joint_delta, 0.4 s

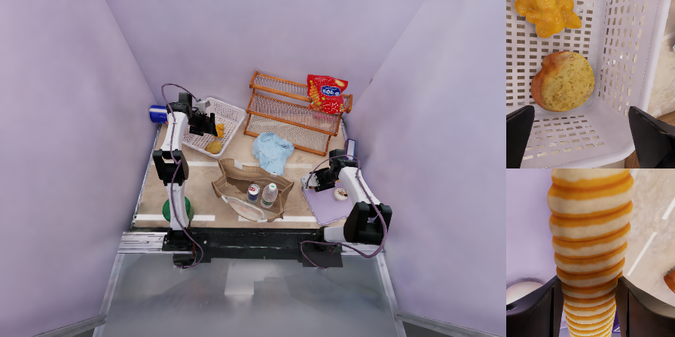R joints -5 83 57 -55 -11 -113, 284 -328 80, 16 18 -97, 93 30 21, 43. L joints 0 136 134 -65 29 8, 516 241 128, 36 -46 -81, -29 -88 37, 85. Camera -108 49 967, 45 -4 -89, 0 -100 5

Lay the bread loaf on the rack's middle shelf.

R552489610451532569457 L429522512645262348501
